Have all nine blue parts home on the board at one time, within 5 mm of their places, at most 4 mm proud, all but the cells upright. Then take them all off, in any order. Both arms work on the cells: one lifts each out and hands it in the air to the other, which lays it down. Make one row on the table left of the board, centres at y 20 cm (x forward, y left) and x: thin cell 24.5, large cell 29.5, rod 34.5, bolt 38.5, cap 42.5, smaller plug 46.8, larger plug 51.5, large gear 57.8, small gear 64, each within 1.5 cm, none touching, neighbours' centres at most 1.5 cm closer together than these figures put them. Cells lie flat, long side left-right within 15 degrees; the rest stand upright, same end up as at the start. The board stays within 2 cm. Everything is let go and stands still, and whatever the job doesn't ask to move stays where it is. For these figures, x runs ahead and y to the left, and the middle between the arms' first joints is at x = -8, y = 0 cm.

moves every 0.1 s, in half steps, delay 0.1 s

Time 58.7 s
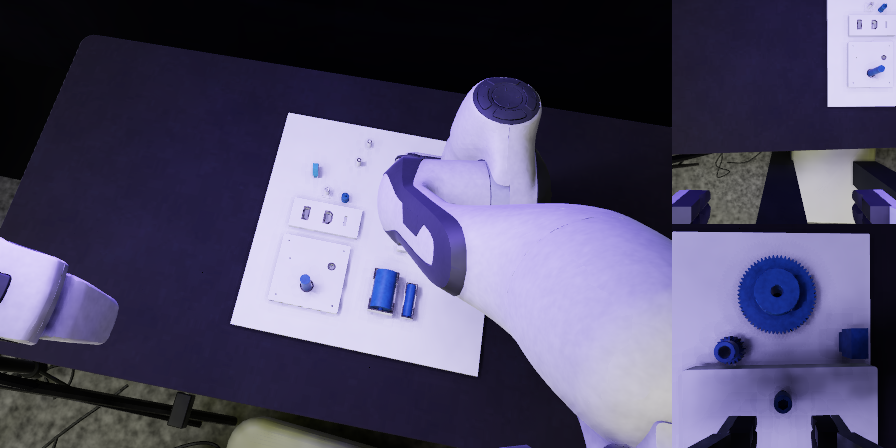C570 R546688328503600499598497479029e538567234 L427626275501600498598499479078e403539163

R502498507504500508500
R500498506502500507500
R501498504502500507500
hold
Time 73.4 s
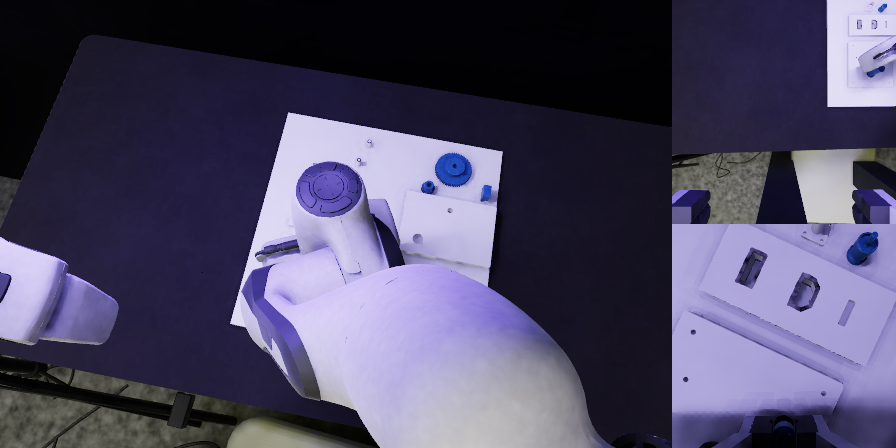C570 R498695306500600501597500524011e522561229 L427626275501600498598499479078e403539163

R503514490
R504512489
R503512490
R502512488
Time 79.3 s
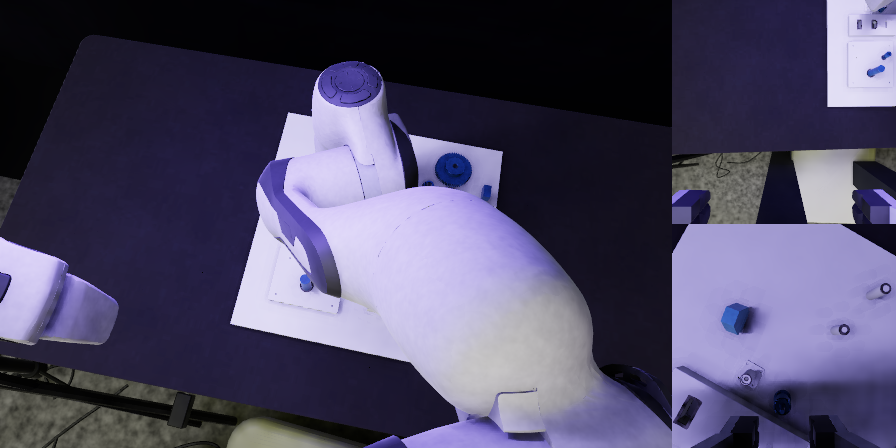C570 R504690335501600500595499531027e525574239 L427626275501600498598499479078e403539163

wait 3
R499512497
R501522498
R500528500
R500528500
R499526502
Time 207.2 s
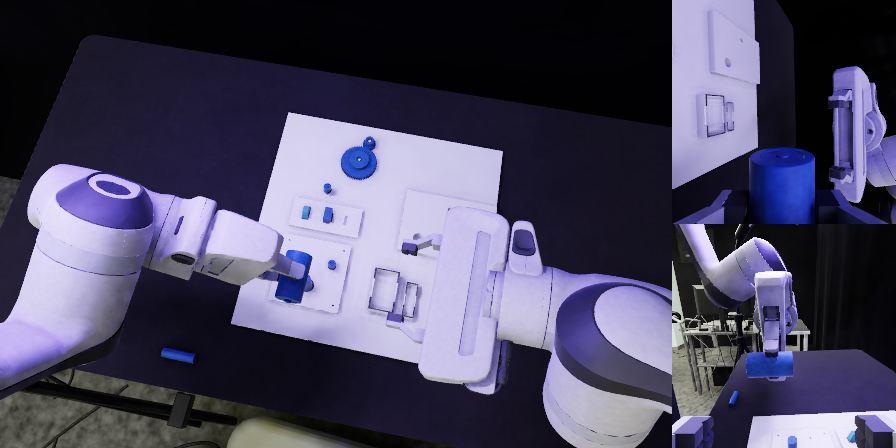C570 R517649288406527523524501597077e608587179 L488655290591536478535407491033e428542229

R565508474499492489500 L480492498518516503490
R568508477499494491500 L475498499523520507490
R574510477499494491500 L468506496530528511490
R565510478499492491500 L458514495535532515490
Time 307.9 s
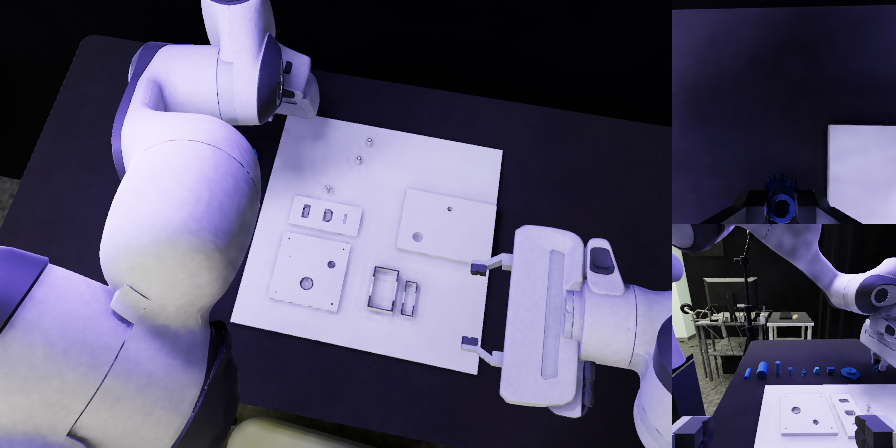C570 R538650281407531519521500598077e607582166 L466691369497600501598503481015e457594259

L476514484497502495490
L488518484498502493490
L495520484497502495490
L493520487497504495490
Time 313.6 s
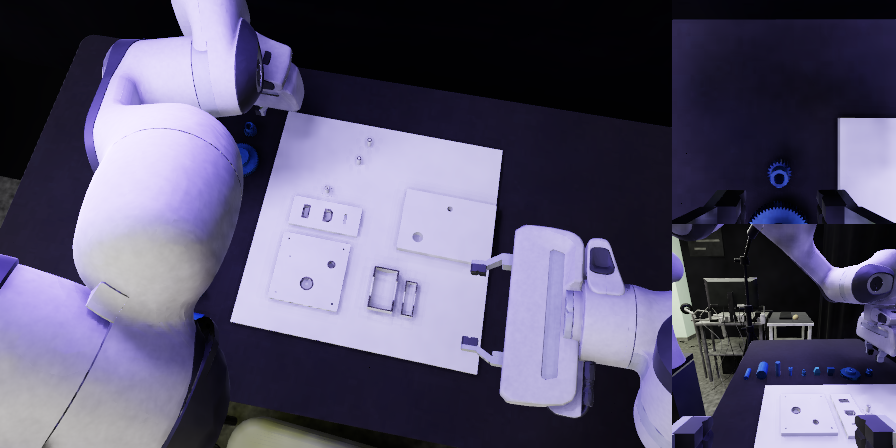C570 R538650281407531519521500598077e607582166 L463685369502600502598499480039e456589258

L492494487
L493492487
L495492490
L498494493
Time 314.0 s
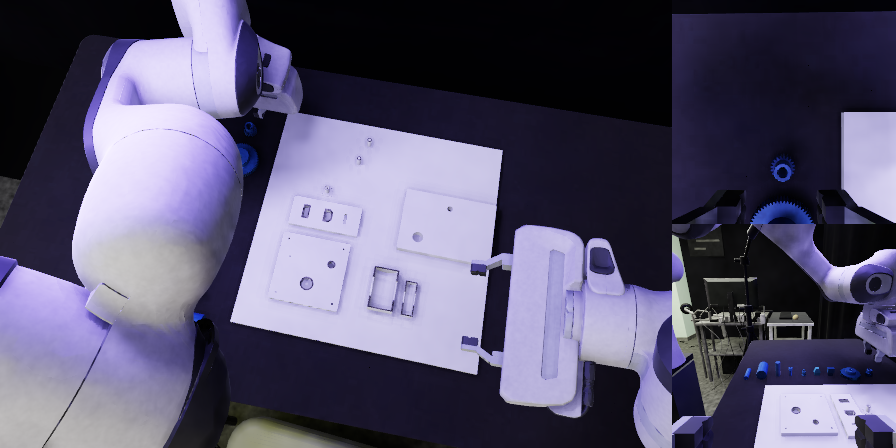C570 R538650281407531519521500598077e607582166 L462685368500600501598500480039e456588257

L499498496
hold
hold
L501504503
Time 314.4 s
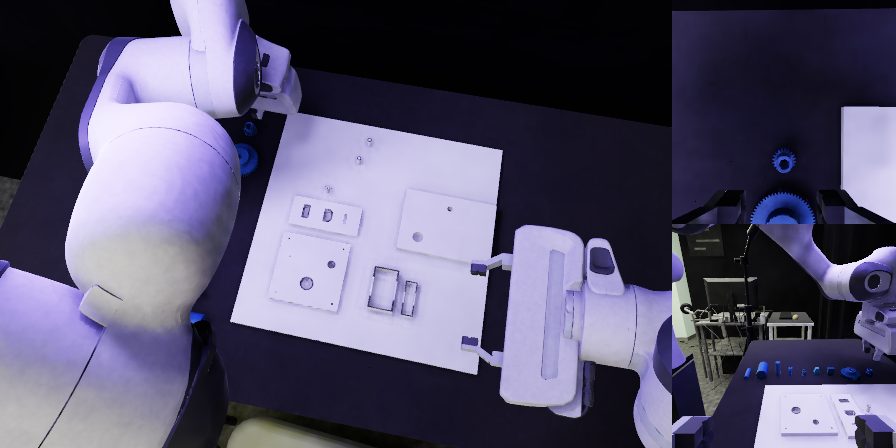C570 R538650281407531519521500598077e607582166 L461684367500600500598500480039e456587257

L503504503
L503502503
L503502505
L501502504
L500500506
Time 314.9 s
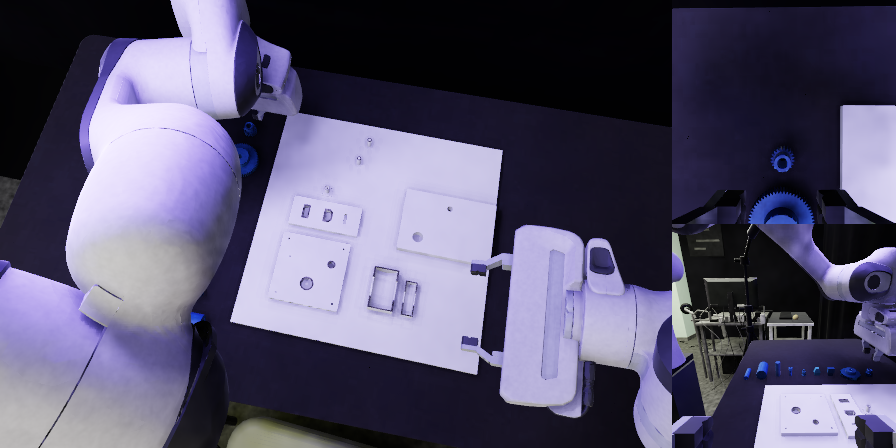C570 R538650281407531519521500598077e607582166 L462684367500600500598500480039e456587257

L500500506
L500500506
L500500506
L500500506
L500500506
L501502504
L499502504
L499502504
L499502504
L499504504
L499504502
L500504500
hold
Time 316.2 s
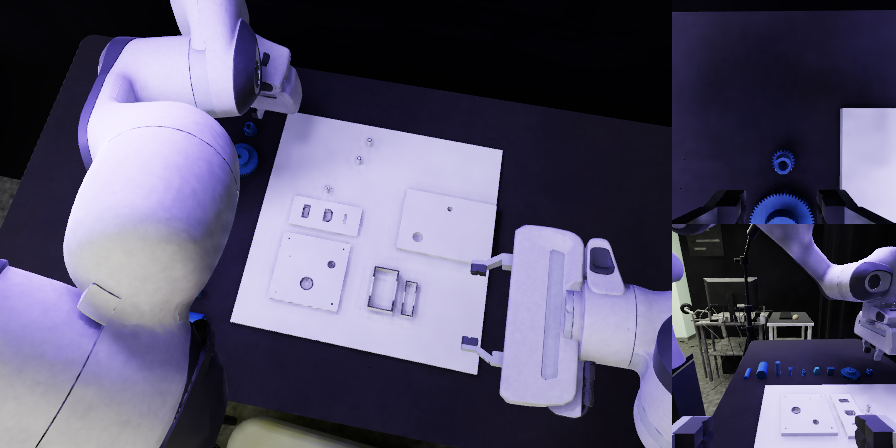C570 R538650281407531519521500598077e607582166 L462684367500600500598500480039e456587257

hold
hold
hold
hold
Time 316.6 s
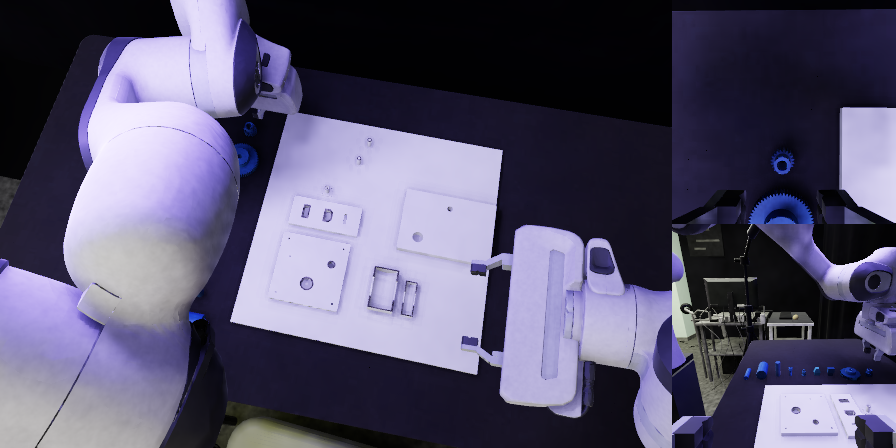C570 R538650281407531519521500598077e607582166 L462684367500600500598500480039e456587257

hold
hold
hold
hold
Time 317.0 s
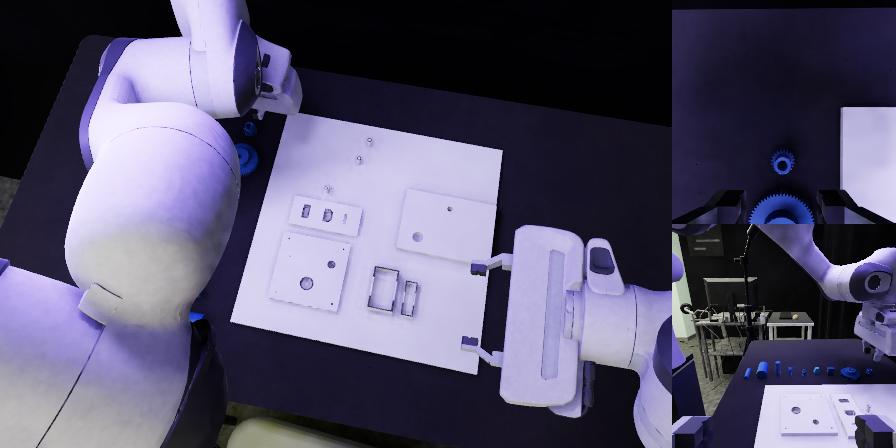C570 R538650281407531519521500598077e607582166 L462685367500600500598500480039e456587257

hold
hold
hold
hold
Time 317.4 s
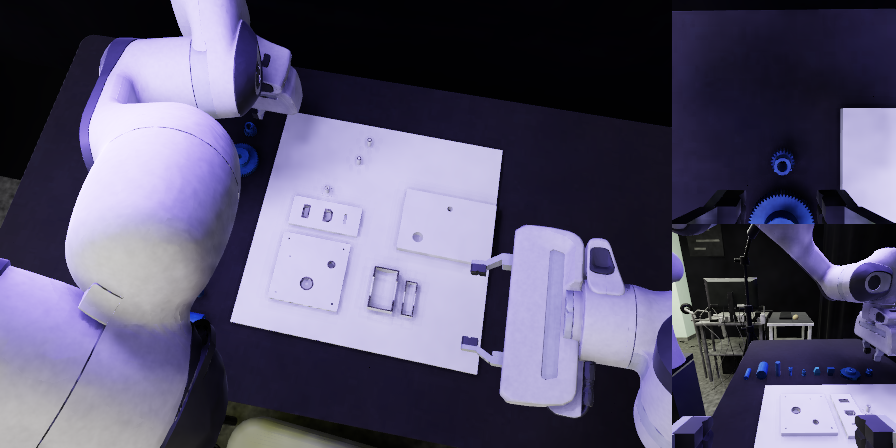C570 R538650281407531519521500598077e607582166 L462685367500600500598500480039e456587257

done
